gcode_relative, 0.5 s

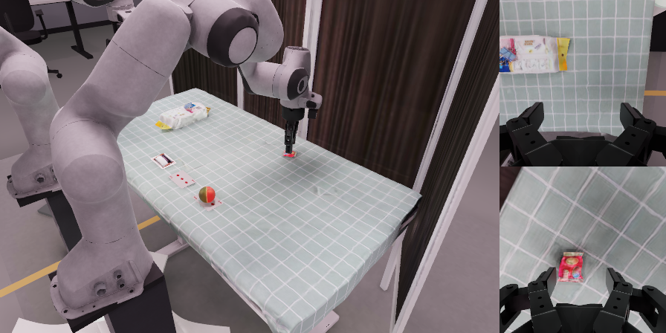R 657 -144 53, 0 0 -100, -81 -58 0, 57. L 352 392 262, 0 1 -100, -100 -3 0, 85. Camera -114 -869 679, 52 64 -56, 78 -63 0

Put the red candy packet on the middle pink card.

T1 G91 G1 X10.7 Y8.1 Z-19.4 A0.3 B0.2 C-3.2 S57.4
